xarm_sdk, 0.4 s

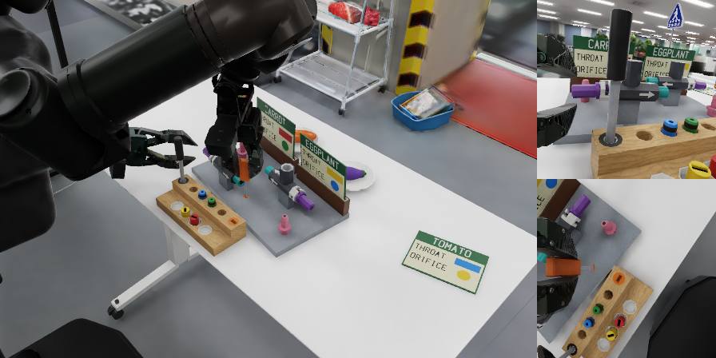R 393 -127 171, 13 7 -99, -54 84 -1, 22. L 425 107 85, 84 -47 -27, -30 1 -95, 36. Camera -183 -805 890, 53 56 -64, 73 -69 1
right.set_servo_cartesian([393.1, -127.2, 170.7, -179.2, 8.4, -147.0])
right.set_gripper_position(192)
left.set_servo_cartesian([425.0, 106.9, 85.4, -105.6, -7.7, -116.7])
left.set_gripper_position(314)

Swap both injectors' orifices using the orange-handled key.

right.set_servo_cartesian([372.4, -127.9, 157.2, -179.8, 7.9, -164.3])
right.set_gripper_position(0)
left.set_servo_cartesian([425.0, 106.9, 85.5, -105.5, -7.8, -116.8])
left.set_gripper_position(322)
